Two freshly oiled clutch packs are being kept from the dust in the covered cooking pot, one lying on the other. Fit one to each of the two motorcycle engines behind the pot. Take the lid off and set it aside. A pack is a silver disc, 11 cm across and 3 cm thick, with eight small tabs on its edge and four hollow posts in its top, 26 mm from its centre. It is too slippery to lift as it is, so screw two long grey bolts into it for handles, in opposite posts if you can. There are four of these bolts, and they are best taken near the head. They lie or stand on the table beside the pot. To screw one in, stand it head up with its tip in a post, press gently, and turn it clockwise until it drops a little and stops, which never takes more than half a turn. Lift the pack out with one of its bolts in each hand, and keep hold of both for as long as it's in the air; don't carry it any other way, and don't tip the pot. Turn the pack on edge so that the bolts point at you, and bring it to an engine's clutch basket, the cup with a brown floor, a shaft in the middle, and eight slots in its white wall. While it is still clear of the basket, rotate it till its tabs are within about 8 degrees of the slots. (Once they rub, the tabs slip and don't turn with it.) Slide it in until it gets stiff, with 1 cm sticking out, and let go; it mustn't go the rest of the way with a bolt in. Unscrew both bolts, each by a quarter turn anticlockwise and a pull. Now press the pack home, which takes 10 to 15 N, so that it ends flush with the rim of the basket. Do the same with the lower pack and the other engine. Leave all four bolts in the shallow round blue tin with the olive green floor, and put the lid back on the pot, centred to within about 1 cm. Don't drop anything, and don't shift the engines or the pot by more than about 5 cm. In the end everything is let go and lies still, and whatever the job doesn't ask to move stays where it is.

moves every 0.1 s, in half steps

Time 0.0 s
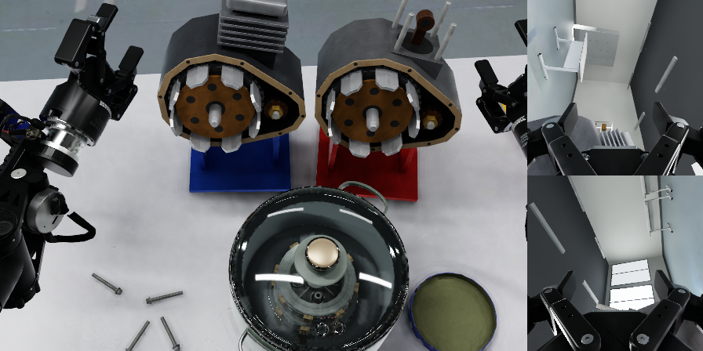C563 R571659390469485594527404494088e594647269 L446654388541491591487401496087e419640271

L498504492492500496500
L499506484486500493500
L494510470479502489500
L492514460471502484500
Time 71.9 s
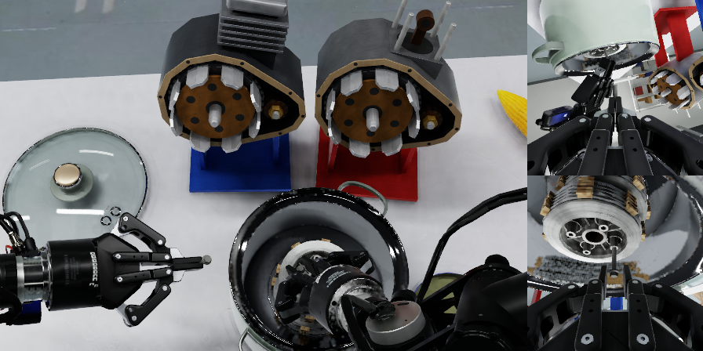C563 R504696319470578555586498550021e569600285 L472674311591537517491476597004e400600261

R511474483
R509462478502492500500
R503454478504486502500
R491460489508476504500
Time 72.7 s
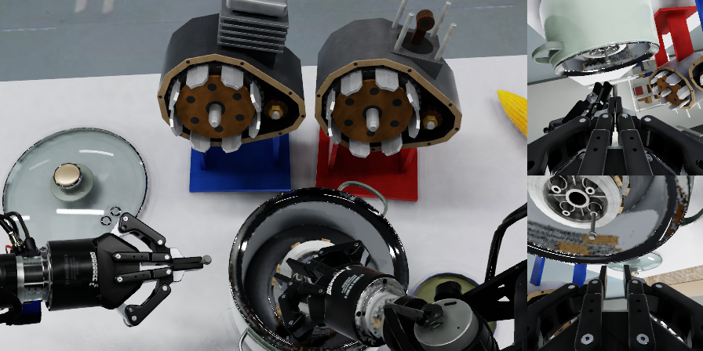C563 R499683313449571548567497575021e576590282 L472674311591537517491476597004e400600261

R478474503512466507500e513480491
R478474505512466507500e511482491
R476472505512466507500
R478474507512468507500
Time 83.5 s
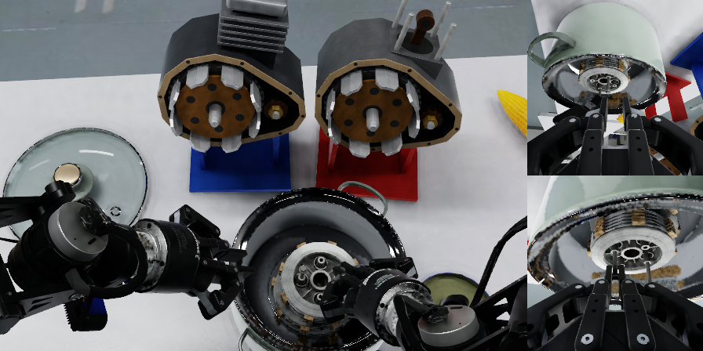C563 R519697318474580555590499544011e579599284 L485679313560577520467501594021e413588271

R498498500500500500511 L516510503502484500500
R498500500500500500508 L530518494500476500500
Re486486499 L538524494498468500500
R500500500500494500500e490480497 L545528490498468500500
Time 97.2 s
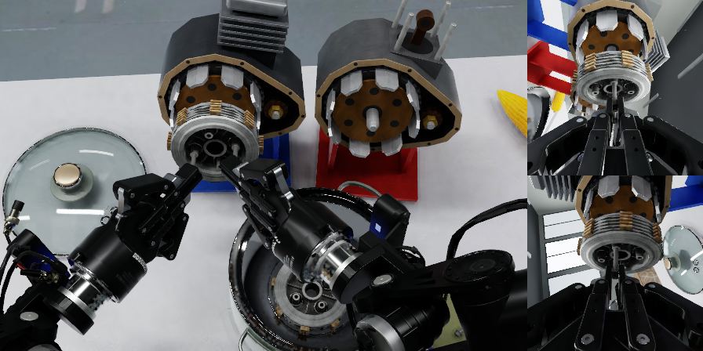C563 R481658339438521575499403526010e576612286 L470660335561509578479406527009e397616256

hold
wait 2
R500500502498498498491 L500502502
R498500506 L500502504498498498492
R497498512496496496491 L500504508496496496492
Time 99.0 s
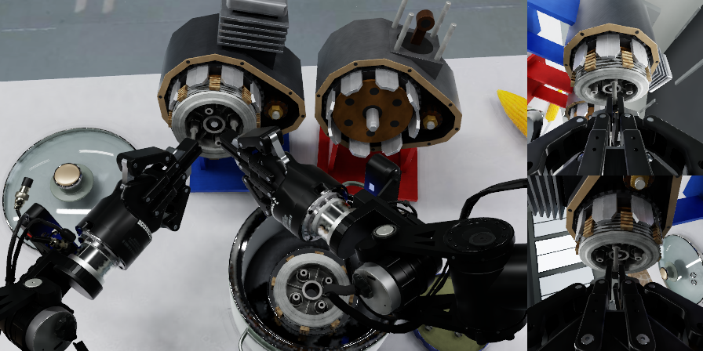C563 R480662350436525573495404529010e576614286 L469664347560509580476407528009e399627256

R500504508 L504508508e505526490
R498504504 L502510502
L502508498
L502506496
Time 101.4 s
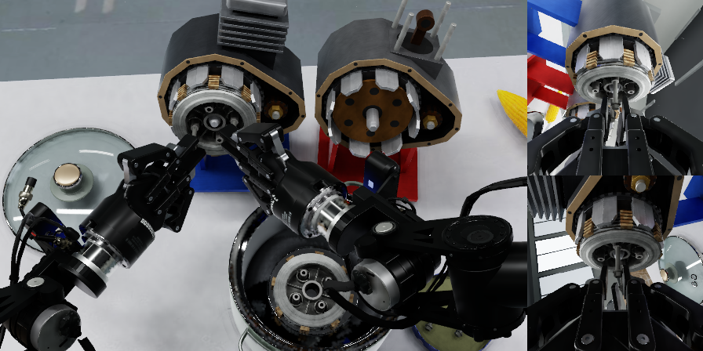C563 R480662351436525573496404529020e575616286 L470665347559509580476407529019e399629255

R502502498499506514500 L498498500499506510500
R504504498499510524500 L500498500499510520500
R504506496496512532500 L500500500498512530500
R504510494496514534500e511590479 L500494500500512532500
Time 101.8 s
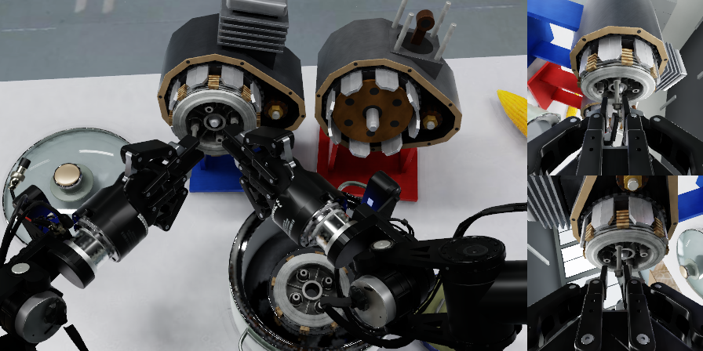C563 R481660351438513577516405528020e576625284 L470665347562521575493405531019e398624255

R504510496496514534500e507598472 L500494500500512530500
R506516498494514536500 L500496500500512530500
R502514500496512536500 L502496502500510532500
R498510500498512536500 L504496504500510532500
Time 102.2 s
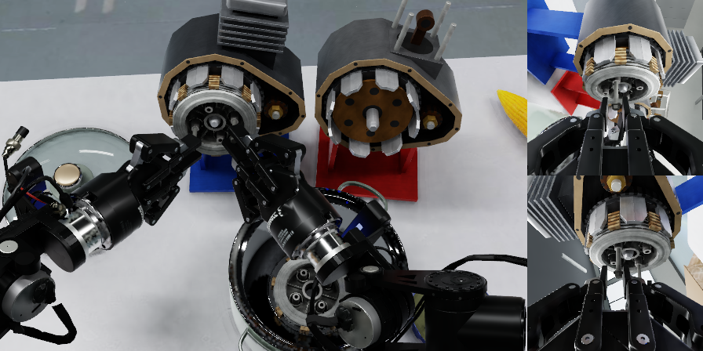C563 R482660351444497583543414526020e575641279 L470665347562536570518407532019e397618256

R496508500496512534500e475590449 L504496504500512532500
R498516498495510528500 L502496504501508524500
R498516498495506522500 L502496502501504516500
R498508498497502510480 L502500500502502508480
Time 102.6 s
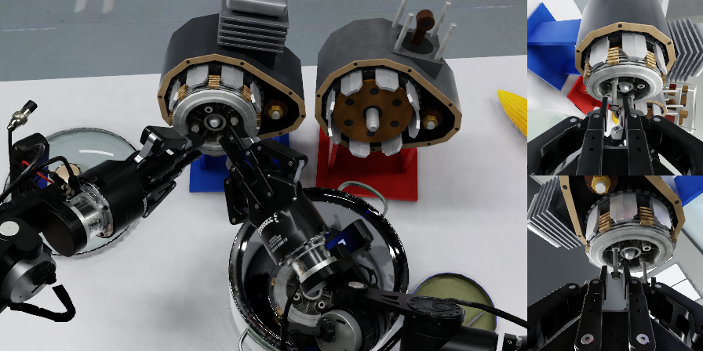C563 R482660352450489586559423525015e571652272 L470664348559545567533411531015e398614258

R498506498500502502480 L502498500502502502480
R498502500500500500491e496508494 L502500500500502500490
R498502500500500500492 L502500500500500500490
R500502500500500500492 L502498500500500500490
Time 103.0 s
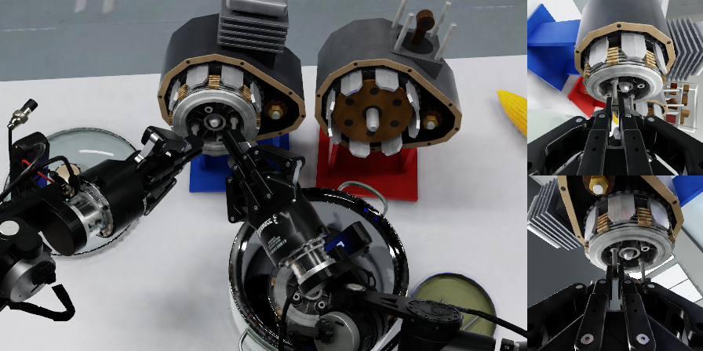C563 R482661352450489586559423525009e571654271 L470664348559545567534411530010e398614258

R500502500500500500492
hold
hold
R498500500500498492492 L502498500500498492490
R498502498499494484492 L502498500501496484490
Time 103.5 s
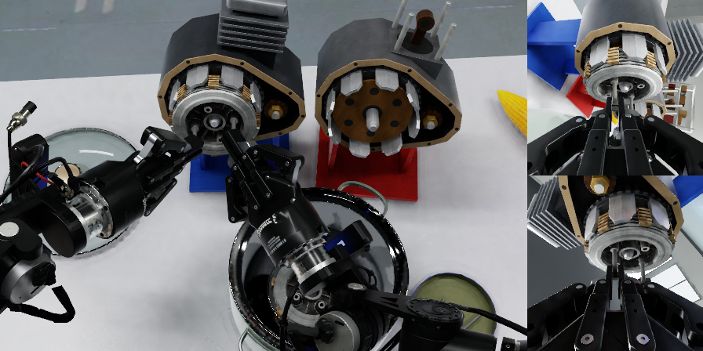C563 R481661352449490586557421525009e572653271 L470664348560543568530410531010e398615258

R500502496499490472492 L502496498501492472490
R500502496500488464492e534482510 L502494498502488464490
R498498496500488464492e531476512 L502498496500488464490
R500496496500488466492 L504502494498490464490
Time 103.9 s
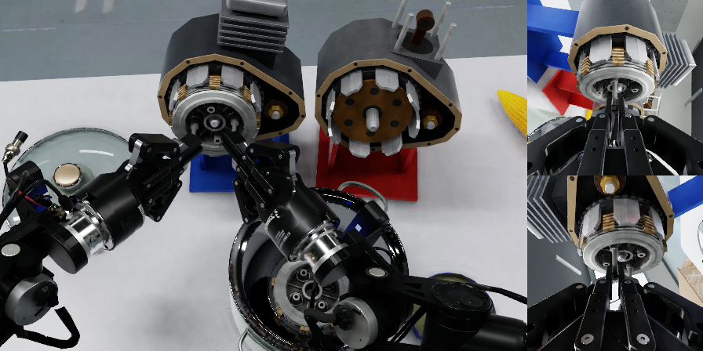C563 R481663351442505581533410529009e577647275 L470663348563527573505405531010e397621256

R498494498502486464492 L502502496500490462490
R498492498502486464492 L502504496500490462490
R498490498504486464492 L502506496498490464490
R496488498504486464492 L504506496498488464490
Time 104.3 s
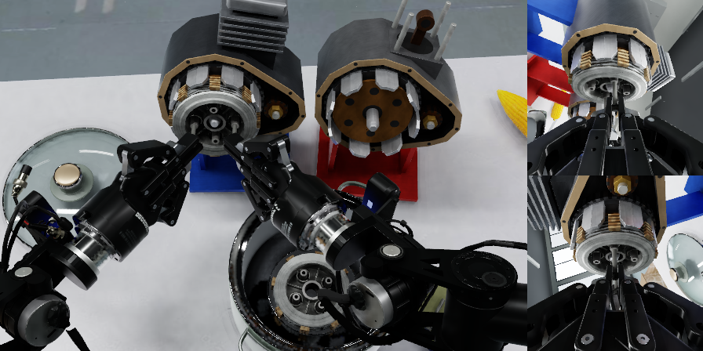C563 R481664350438522576505405531009e581635280 L470663348561509579476407529010e399629254

R496488500502486464492 L504506496498488464490e515560483
R496488500502486464492 L502506496498490462490e517564477
R496488498504486464492 L502506494498490462490
R496488498504488464492 L502506494498488462490
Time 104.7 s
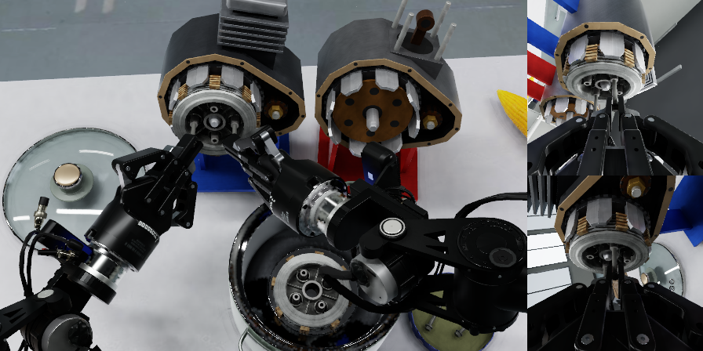C563 R481665349440539570476408530009e579622284 L469663347555493583449418526010e403640251

R496488498504488464492 L502506494500488464490
R496486498504486464492 L502506494500490464490e534566468
R496488498502486464492 L502506494498490462490e540570462
R496486500504486464492 L500506494498488460490
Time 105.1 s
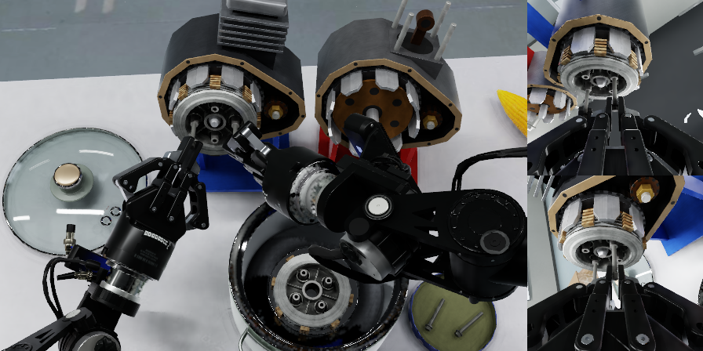C563 R482666348446554565449418527009e574609286 L470664346544479587427435521010e409651246

R494486498504486464492 L502506494498488464490
R494488498504486464492 L502506496498488464490
R494488498504486464492 L500506494498488462490e556556465
R494488498504488464492 L500506494498488462490e562556459
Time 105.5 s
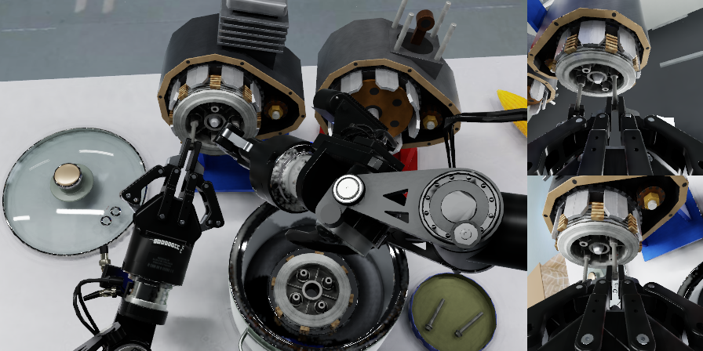C563 R482666347457567560427435521009e566598285 L470664346529469591411457514010e418660243

R492486496503490474492e453452485 L501506490498492472490
R492486492503492482492e465458484 L503504490499494482490
R492486496502496492492 L502504492498498492490e523516479
R494490500 L502504496e515512483
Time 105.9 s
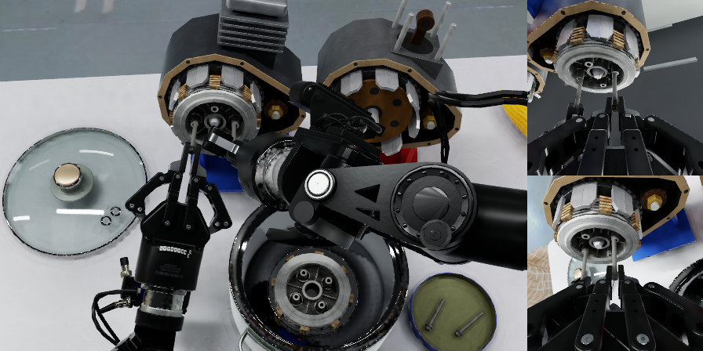C563 R482666346463572559419444518009e560592283 L470664344522466591406468511010e424665238

R496494504 L500506498
R496494504 L502504498
R496494504
R496492504
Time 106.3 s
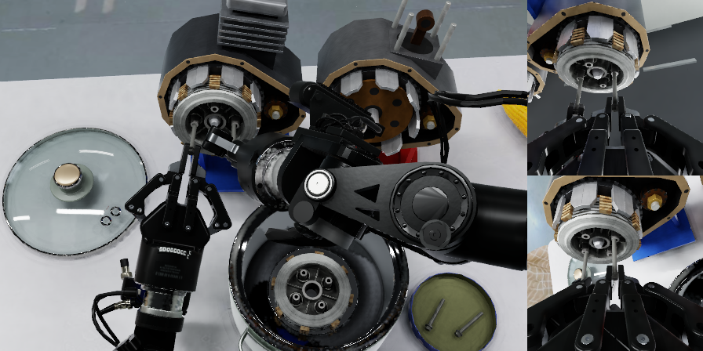C563 R482665346463572559419444518009e560592283 L470664344522466592406468510010e424665238

R498494504
R498494502
R498496502
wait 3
R503496486 L501496486
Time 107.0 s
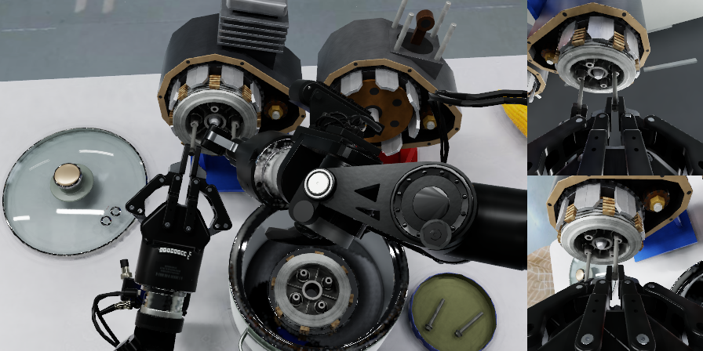C563 R482664346462571560420443517009e560592283 L470664343522467592406468511010e424665237

R504492470498502500492 L501492472498500502490
R516508465488514503492 L503490474486508505490
R528524469480526507492 L505490484473512511490e470488456
R534534472475530509492e500488496 L507484488471514512490e472486462
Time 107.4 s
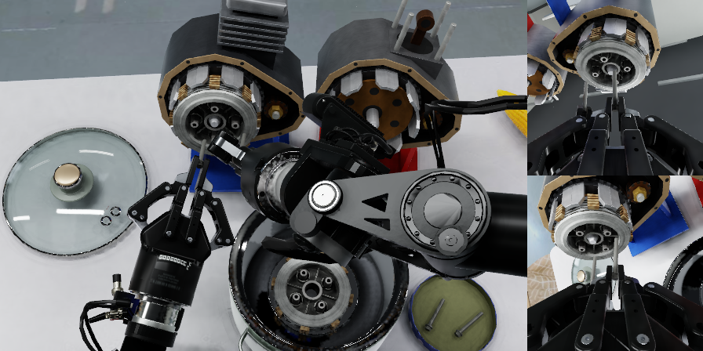C563 R485665341466574558426441532009e562591283 L473664339530483594409464523010e419663231

R534536472475528509492e500484494 L503486488471514510490
R531526476480528507492 L507486488473516513490
R533530474475530509492 L507484490473514515490
R534534472474530509492 L508482492473514515490
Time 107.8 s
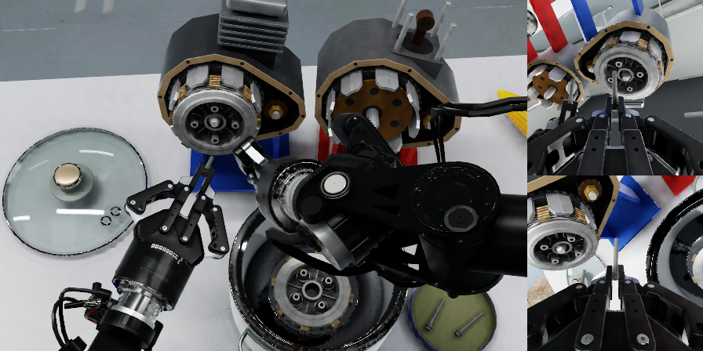C563 R490669338472579554439442553009e563590282 L474665336540506592415464539010e412658231

R534536472474530509492e508496498 L510482493473514515490
R532536470474528509492e506492496 L512488493473514515490
R531526476477528509492 L514488493475514515490
R533528474477530509492 L514492493475512517490
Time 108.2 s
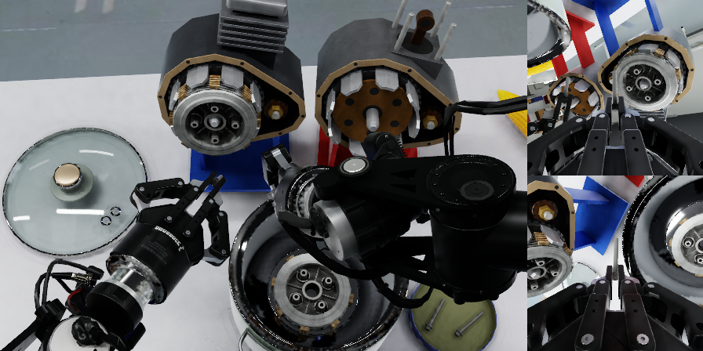C563 R498675333478586546460449576009e566590283 L478666333548535580426468558010e407651241

R534534470475530509492 L516494493475510519490
R532534470473530511492e508490496 L518494493475510517490e454372606
R531528474475530511492 L510496497477510523490
R529524476477528509492 L506496500477508525490
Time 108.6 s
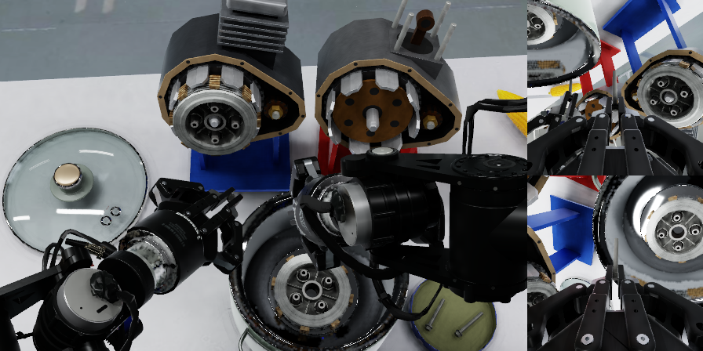C563 R504680329480591536483461590009e568590283 L483669328549559564435476572010e403631258

R532530472475528509492 L514498497475508521490e514372581
R532528472477530511492 L516498497477506521490
R532530472475530511492 L518498497477506521490
R532530472475530509492 L529502490475506519490e561390557
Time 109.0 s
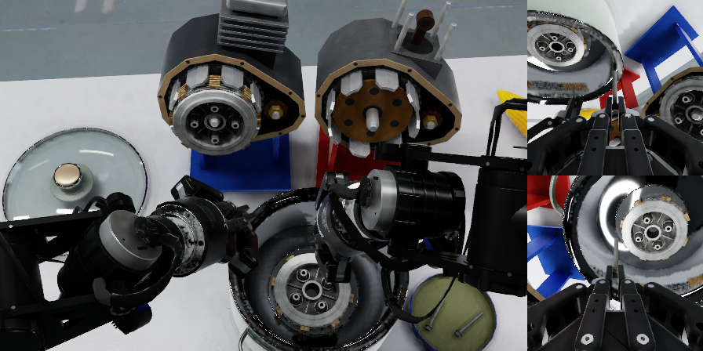C563 R510685324480594526506475597009e572590282 L486672324542579545442485580010e410609272

R531528474475530511492e516500499 L531504488475504519490
R531528474475530511492 L531504488475506521490
R529526474477530511492 L533508484473506519490e602396532
R525528473479524513492 L531508488477504517490
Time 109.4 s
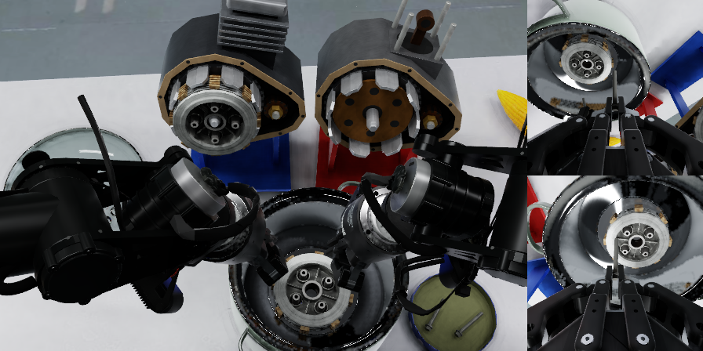C563 R516690321477596517528490595009e577591282 L493675318532592523446498584010e426590280

R521528473479516515492e518498495 L531510490479502517490
R509524480487500521492e516494495 L526524493492496504490e568462508
R498512492499484524492 L518530505508490492490
R497514488501478526492 L506542498515486483490
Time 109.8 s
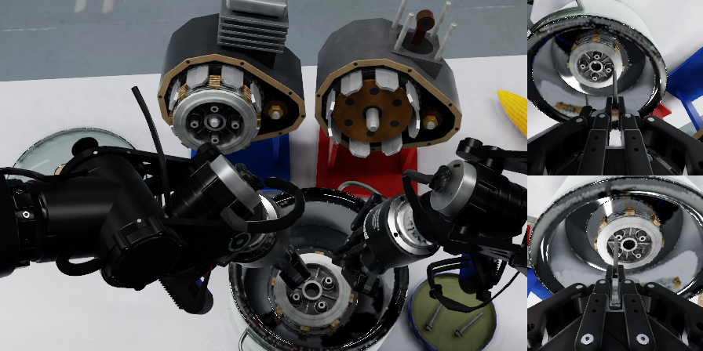C563 R517693319462592511525498597009e582593281 L498681317532592522442501581010e437585283

R497518486499478526492 L504544498519484479490
R499514488497486518492 L496532498511488487490
R500512492497490514492 L500524498509490488490
R497510490499488514492 L502520506513490489490
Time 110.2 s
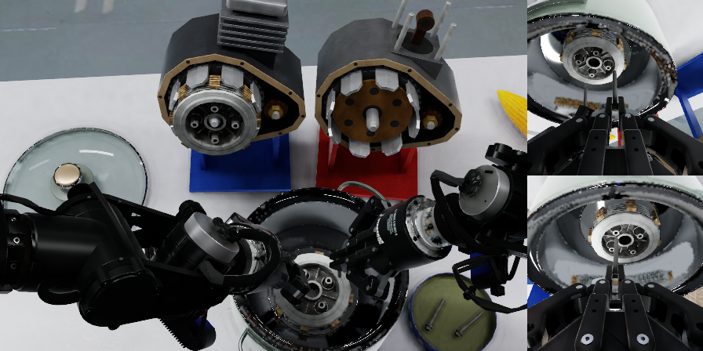C563 R516695318449586507513499599009e586597281 L499687316540585533436501576010e433591284

R501512490499490512492 L498522498511492491490
R499510490497490512492 L498516502509492490490
R499508490497492510492 L498514502506492492490
R500508492498494508492 L498512504506494492490e506506504
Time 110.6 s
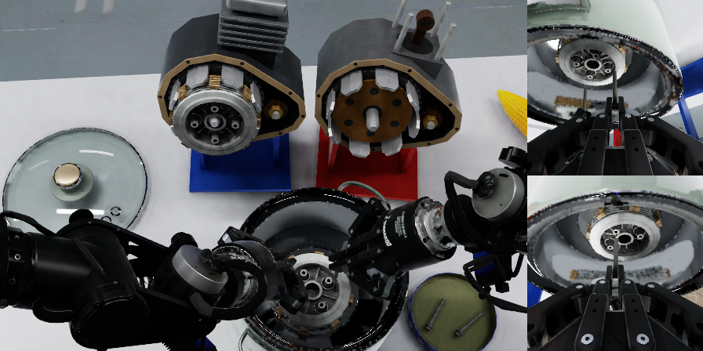C563 R515696318443582505507499600009e588600281 L499691316544581540432501573010e431596285

R499508490498492508492 L500512502506494492490e510504505
R498508492498492508492 L502512502508494494490
R499508490498494508492 L502510502506496494490
R499508490 L500506498
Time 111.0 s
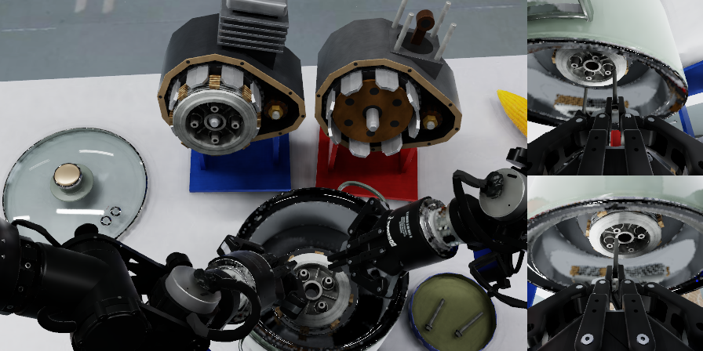C563 R515696318439579503502498600009e589602282 L499694316546577544430501571010e432598286

R501506490
R501502490 L500496504
R499502490 L498496506
R499502490 L498496506
R498502492 L498496504
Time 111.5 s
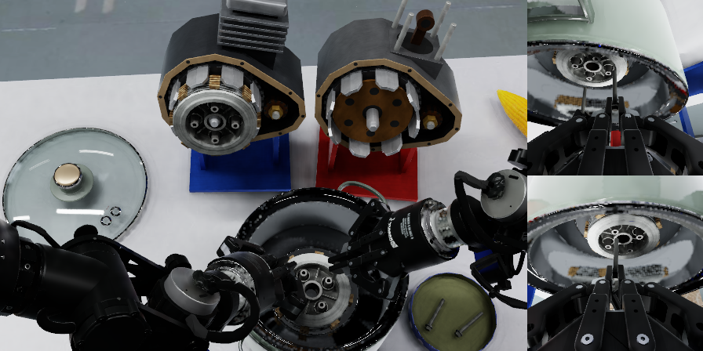C563 R515697318438579502502499600009e589602282 L499694316546577544430501571010e432598286

R498502494 L500498502
R498502496
hold
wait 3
R498502500500498500492 L506502494500492500490
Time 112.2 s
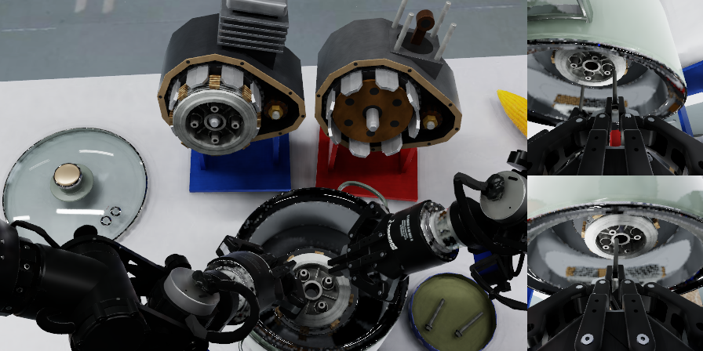C563 R515697317438579502502499600009e589603282 L499694316546577545429501571010e432598285

R496506502500494498492 L513506487500484500490
R494510506500492498492 L524518469498478500490
R490512505500490500492 L528524465498474500490e587504519
R494510504500494500492 L522518471496486500490e575486512
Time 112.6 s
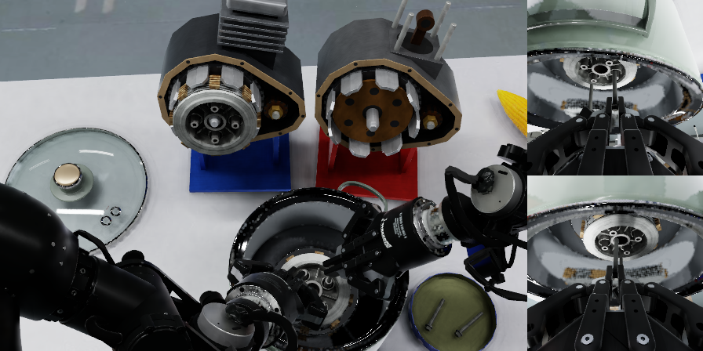C563 R513699317439579498496500600009e586605283 L503697312537577552417502556010e442601289

R498514504 L511512487
R500518502 L502518494500498502490
R500520500 L500522496500500500490
R500520502502504500492 L500524498500506500490e516504501
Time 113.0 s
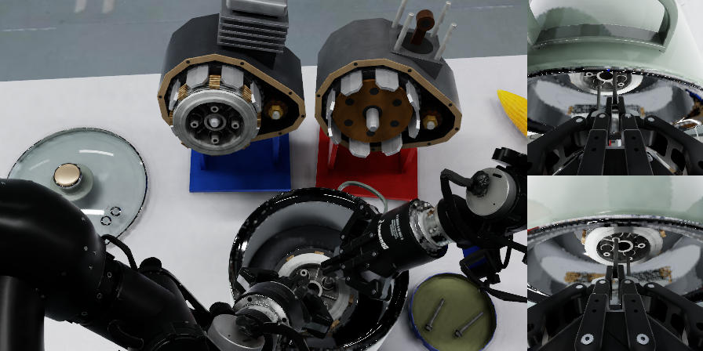C563 R513702318439579499497499600009e586607283 L504700311537577552418501557010e447601289

R502520500500514500492 L498522498500514500490e510494501
R502516498498524500492e508496496 L500514500500524502490
R506510498498532500492e516492495 L500510500500532502490
R510512501500534498492 L498508500500536500490
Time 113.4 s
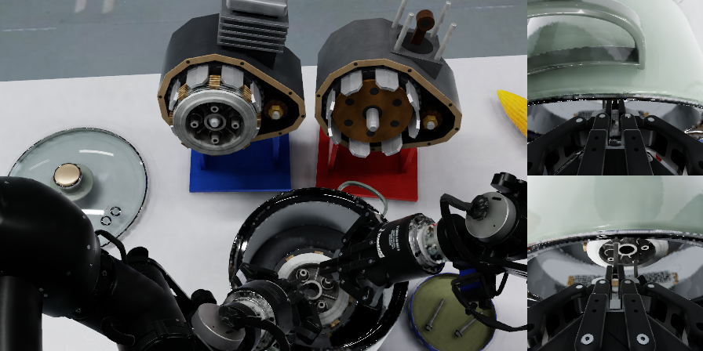C563 R513703319438578510515499599009e588606283 L504703311546577544431500572010e447599289

R514514501500536496492 L498506502500536498490
R514514501498538496492 L500502504500536500491
R516512499498538496492 L500502504498536500491
R516512499498538496492 L500502506498536500491
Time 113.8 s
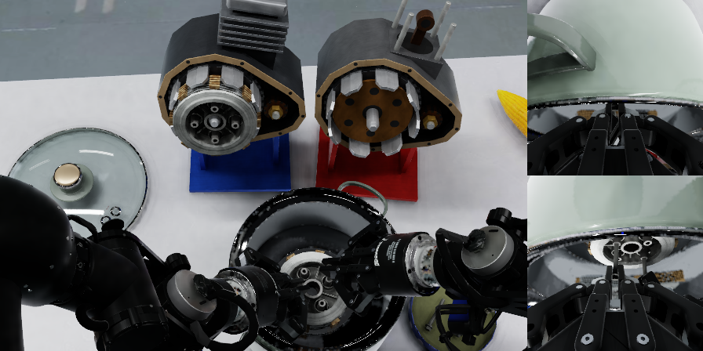C563 R514704321443578527542499591009e591607281 L504703312557577529453501588010e444597288

R514512499498538496492 L500502506500536500491
R514512497498538496492 L500502506500536502491
R512512495496538496492 L498502504500536502491e490506499
R508512494496536498492 L498502504500536500491e490510501
